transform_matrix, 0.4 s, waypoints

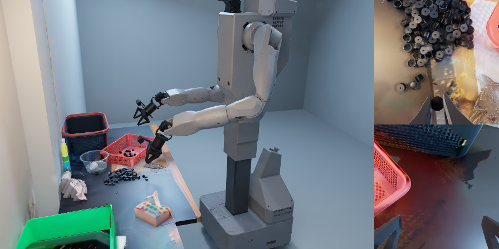R 598 -295 139, 77 -8 -63, 2 -99 15, 89. L 666 188 81, 50 -13 -86, -23 -97 1, 13. Base. Camera 1084 1792 884, -35 -87 -34, -93 37 0
right matrix: 0.635 0.018 0.773 0.598 0.127 -0.989 -0.081 -0.295 0.762 0.150 -0.630 0.139; gripper: 0.089
left matrix: 0.835 -0.233 0.498 0.666 -0.197 -0.972 -0.125 0.188 0.514 0.007 -0.858 0.081; gripper: 0.013
base: 0.000 0.000 0.000

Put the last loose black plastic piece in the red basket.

left matrix: 0.702 -0.574 0.421 0.659 -0.493 -0.819 -0.295 0.034 0.514 -0.001 -0.858 0.107; gripper: 0.000
